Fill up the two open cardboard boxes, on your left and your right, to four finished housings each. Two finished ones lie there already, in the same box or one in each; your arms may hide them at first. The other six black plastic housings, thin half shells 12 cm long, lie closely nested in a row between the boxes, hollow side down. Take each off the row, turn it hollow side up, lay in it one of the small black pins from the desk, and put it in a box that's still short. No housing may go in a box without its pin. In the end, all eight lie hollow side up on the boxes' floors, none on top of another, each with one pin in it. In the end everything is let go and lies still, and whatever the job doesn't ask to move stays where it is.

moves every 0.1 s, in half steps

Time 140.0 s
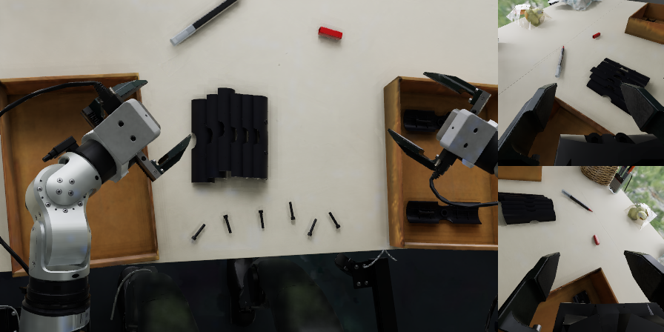C575 R593680296435548558541457581082e628668225 L516686291567540562566505425082e489672217

R496502499505496497500
R493504496507492495500
R475512491524474483471
R460518485541458472471
R443524479556442459470
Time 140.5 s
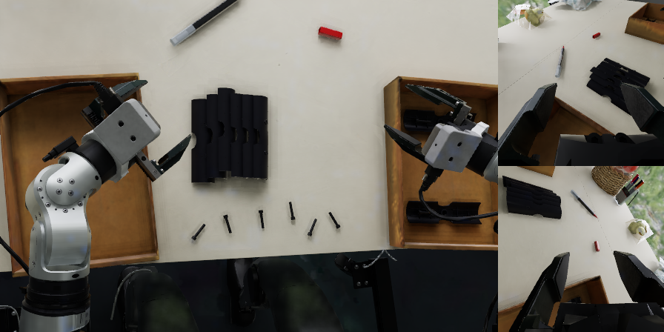C575 R589682295430546555521440577052e627668225 L516686291567540562566505425082e489672217

R434528475561434454484
R428532472559430447492
R427534470555428444500
R427538468547426443500
R428542466541424441500
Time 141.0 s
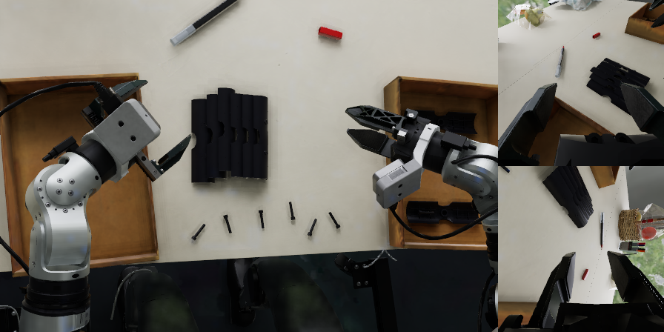C575 R575687290426554540464418544040e625668231 L516686291567540562566505425082e489672217

R430546466533424444500
R432548465526426446500
R442550475515448460500
R454554486506468475500
R472542496501488488500
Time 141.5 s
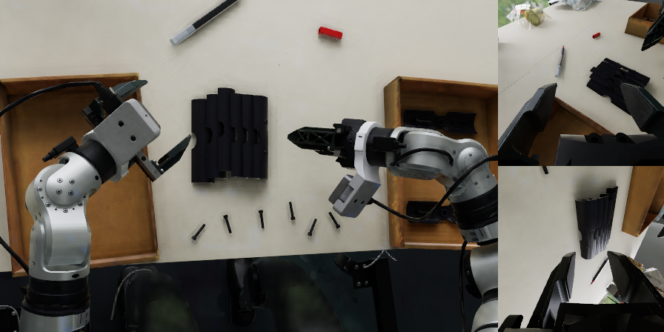C575 R560697285434573517426433502040e616666242 L516686291567540562566505425082e489672217

R483524502501496494500
R491510502
R493502503
R496498501
R496496501
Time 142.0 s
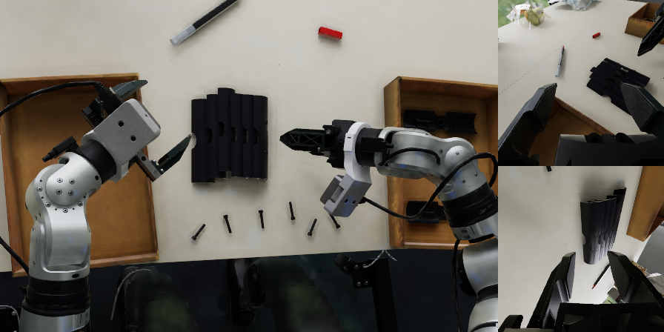C575 R559700285435575517424434501040e614667243 L516686291567540562566505425082e489672217

R494496501
R494496501
R496496501
R498496500
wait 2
R483512502
R470528508500498502500
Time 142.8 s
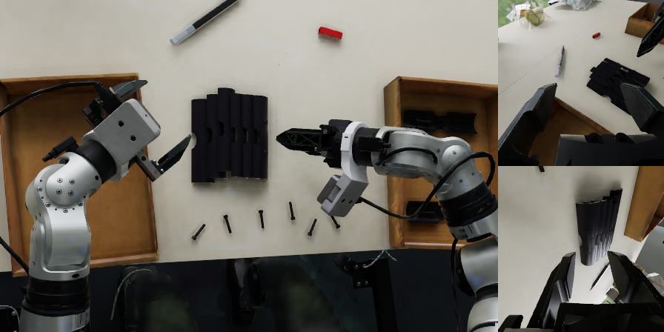C575 R557700285434574516426433501040e614667243 L516686291567540562566505425082e489672217

R469542512
R477546511
R484536509
R490524508
R497516505
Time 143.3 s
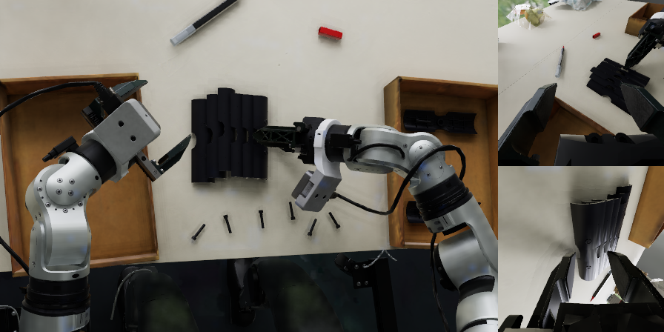C575 R551706287433573516426433501040e607668246 L516686291567540562566505425082e489672217

R500510502
R500508500501498496491
R502510500501498496491
R500508500500500498478
R500504500500500498483
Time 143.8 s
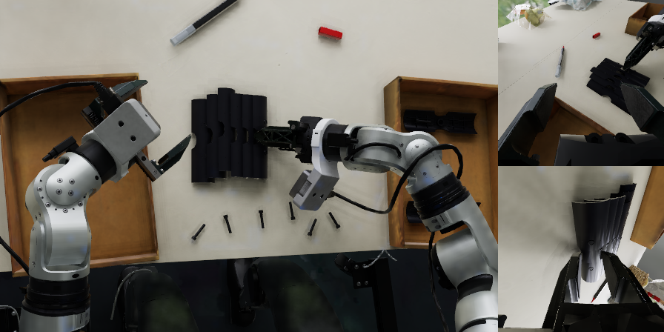C575 R550708287434573516426433500025e607668246 L516686291567540562566505425082e489672217

R500502498500500498490
R500504498500498498491
R500502498500498498491
R511480494498500502490 L507498497504506499500
R522458493495502503490 L515498495509510498500
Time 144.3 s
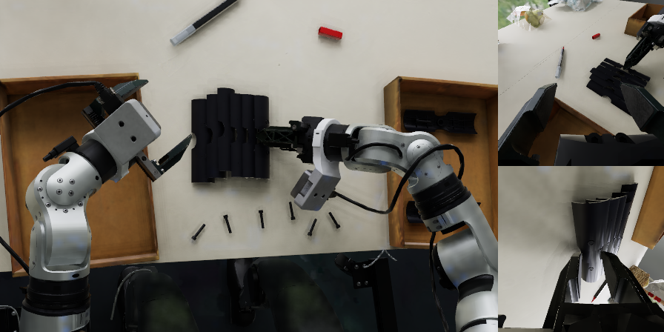C575 R552706287435574516425434501024e608668246 L517686291569539561565506424082e489672218

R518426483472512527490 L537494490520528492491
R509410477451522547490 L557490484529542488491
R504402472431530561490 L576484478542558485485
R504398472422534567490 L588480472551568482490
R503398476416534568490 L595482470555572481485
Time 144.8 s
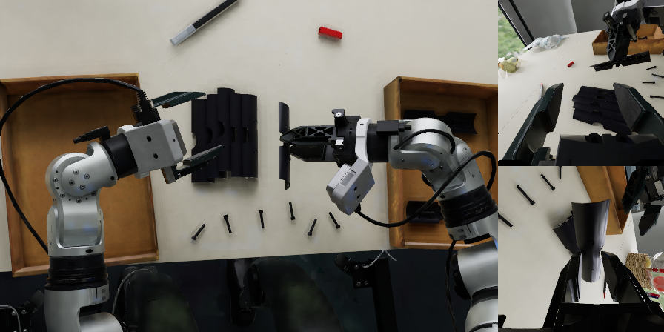C575 R554690282415552504455423545024e614669241 L532682287591515538534523409062e495676223

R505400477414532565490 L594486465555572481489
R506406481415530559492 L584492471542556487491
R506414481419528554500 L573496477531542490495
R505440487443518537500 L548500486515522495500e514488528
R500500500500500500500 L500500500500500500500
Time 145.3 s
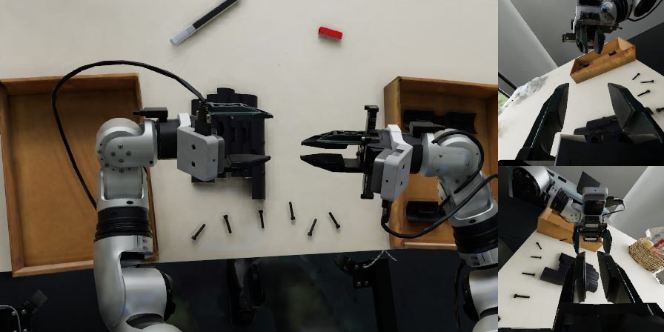C575 R555674278402520502492450586015e618671235 L547681283600501507506545411050e506677235

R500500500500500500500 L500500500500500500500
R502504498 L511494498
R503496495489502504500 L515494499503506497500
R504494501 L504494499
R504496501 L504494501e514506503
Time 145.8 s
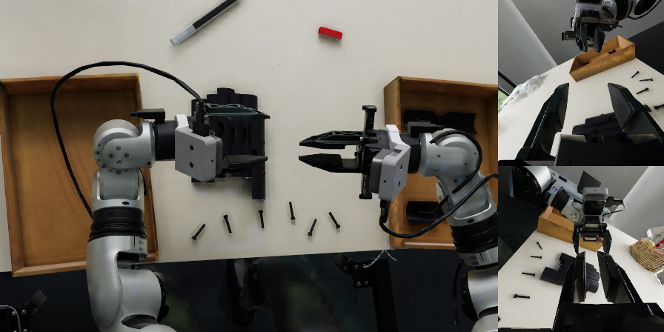C575 R555675277402520502491450586015e618671235 L547682282600502507506544410050e504676234

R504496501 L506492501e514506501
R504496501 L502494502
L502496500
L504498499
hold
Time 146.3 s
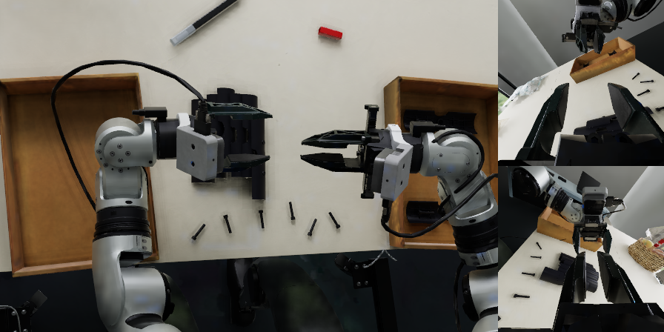C575 R555674278402520502492450586015e618671235 L547681283600501507506545411050e505677235

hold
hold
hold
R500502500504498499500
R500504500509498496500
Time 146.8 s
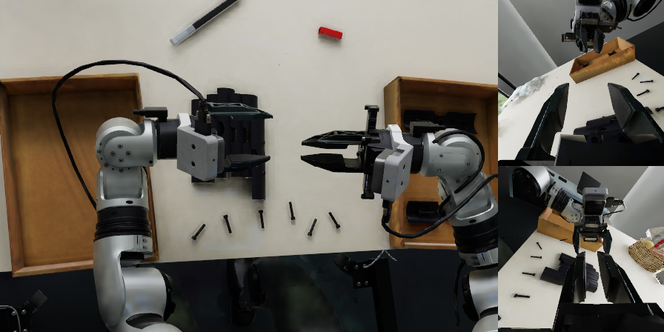C575 R555674277402520502492450586015e618671235 L547681283600501507505545411050e506677235

R502520500534492485519
R504536501557486472519
R506552499576480459517
R507558497584478453508
R511566498585474447500
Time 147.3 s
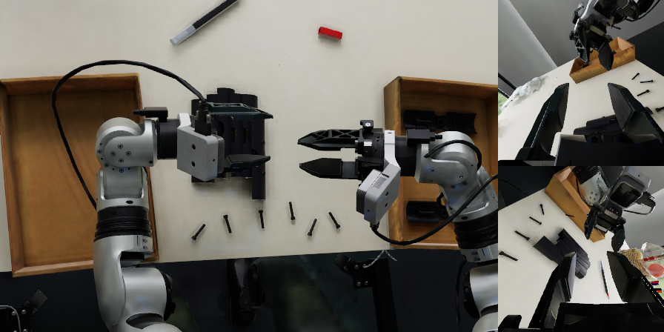C575 R557682277409541505468421552039e618670236 L547681283600501506505545411050e506677235

R513570499582472442500
R511574498575468439500
R511578498567466435500
R495568503545476455500
R478556506524486473500
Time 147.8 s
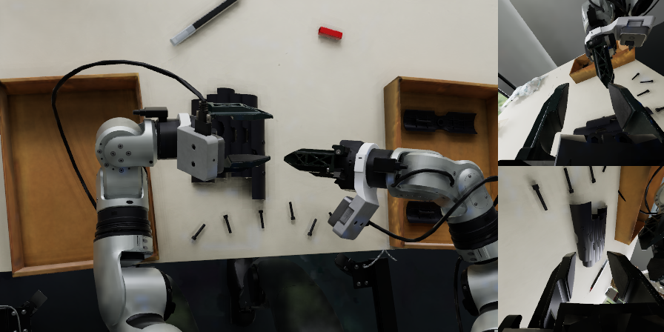C575 R558696277428568514432427505039e617670237 L547681283600501506505545411050e506677235

R478538506509494488500
R487526505503498495500
R493514505
R494508501
R496504499
